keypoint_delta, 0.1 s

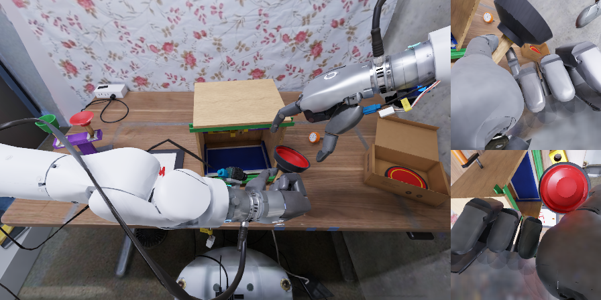R 154 311 308, -3 100 2, 70 4 -71, 92, tips -72 -112 227, -72 -226 227, -20 -142 134, -1 -145 130, 17 -145 120. L 124 401 291, 37 1 93, 91 20 -37, 14, tips -71 155 213, -73 180 215, -35 150 115, -16 152 116, 7 157 113. Camera 609, -1 74 68, 100 1 0

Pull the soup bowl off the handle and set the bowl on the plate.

R504518499497499504503499498t500499500i500500500 L500500500487497505513503495t500500500i500500500
